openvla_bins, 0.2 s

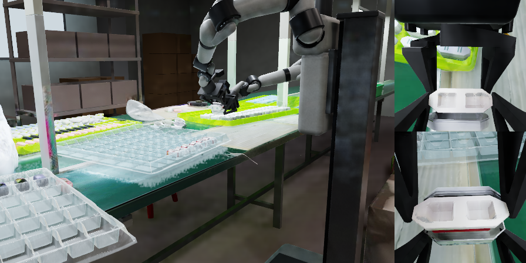R 97 -88 1554, -53 61 -59, -79 -12 60, 61. L 91 -129 1533, 43 58 69, 80 11 -58, 60. Camera 304, -1 -98 -20

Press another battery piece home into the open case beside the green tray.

128 128 128 128 128 128 59 128 132 129 128 128 128 55
